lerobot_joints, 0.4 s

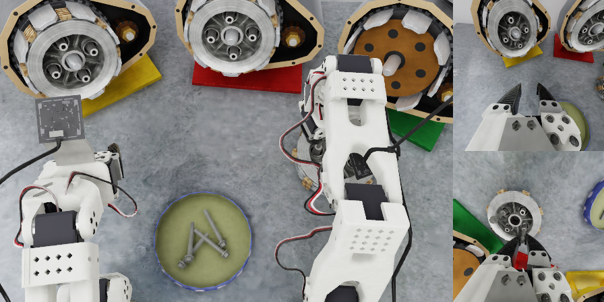R joints -1 25 -19 85 117, 232 -117 61, 2 0 -100, -37 93 -1, 5. L joints -14 -65 58 50 -88, 181 138 120, 74 9 -67, 13 -99 2, 27. Camera -23 -2 567, 42 -1 -91, 2 -100 1
{"right_j1.pos": -1.1, "right_j2.pos": 24.6, "right_j3.pos": -18.8, "right_j4.pos": 85.1, "right_j5.pos": 117.0, "right_grip.pos": 4, "left_j1.pos": -14.0, "left_j2.pos": -64.7, "left_j3.pos": 58.4, "left_j4.pos": 49.8, "left_j5.pos": -87.6, "left_grip.pos": 24}

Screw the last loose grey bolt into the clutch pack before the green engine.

{"right_j1.pos": -1.0, "right_j2.pos": 29.6, "right_j3.pos": -23.8, "right_j4.pos": 86.8, "right_j5.pos": 72.1, "right_grip.pos": 1, "left_j1.pos": -14.0, "left_j2.pos": -64.7, "left_j3.pos": 58.4, "left_j4.pos": 49.8, "left_j5.pos": -87.6, "left_grip.pos": 25}
